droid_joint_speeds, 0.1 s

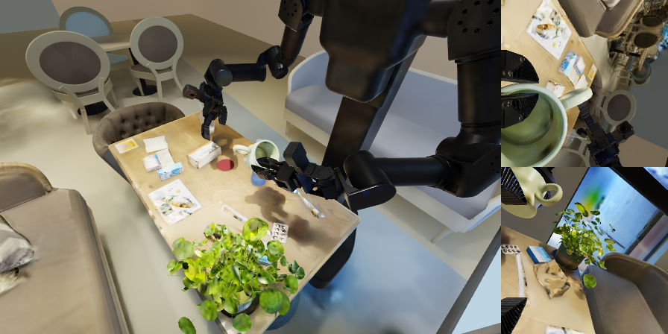R joints 14 -25 -30 -100 -28 59 72, 349 -315 259, 51 80 -30, 37 -53 -76, 105. L joints -7 31 -34 -108 28 27 -39, 351 -63 267, 14 -94 -31, -92 -24 31, 13. Camera 709 308 752, -48 -54 -69, -75 66 0

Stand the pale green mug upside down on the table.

[-0.20, 0.02, 0.19, 0.40, -0.21, 0.23, 0.29, 0.00, 0.13, -0.29, 0.14, 0.37, 0.24, -0.54, -0.25, 1.00]
